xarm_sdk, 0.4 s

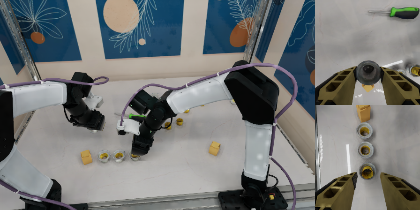R 209 55 67, 8 47 -88, 99 -10 3, 48. L 293 212 99, 34 -11 -93, -31 -95 0, 47. Camera -297 19 676, 77 -7 -64, -9 -100 0
right.set_servo_cartesian([209.5, 54.9, 67.1, 177.7, -28.3, 85.5])
right.set_gripper_position(436)
left.set_servo_cartesian([293.0, 212.4, 98.9, -179.9, -21.1, -18.1])
left.set_gripper_position(431)

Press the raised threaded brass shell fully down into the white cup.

right.set_servo_cartesian([208.0, 51.7, 49.3, 179.2, -25.9, 84.9])
right.set_gripper_position(443)
left.set_gripper_position(396)
